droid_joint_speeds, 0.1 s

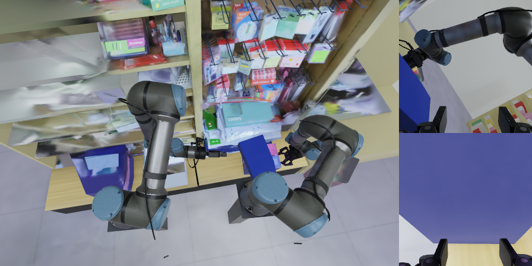R joints -136 -186 -67 -53 120 214, 339 -630 344, 2 73 -68, 100 -1 1, 60. L joints -105 -158 -117 -77 -5 109, 283 -202 685, -17 -98 4, -47 12 88, 60. Camera -154 -39 1804, 47 -2 -88, -9 -100 -2

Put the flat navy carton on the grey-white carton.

[0.00, 0.00, 0.00, 0.00, 0.00, 0.00, 0.31, -0.54, -0.02, 0.05, -0.52, -0.94, -0.08, 0.32]
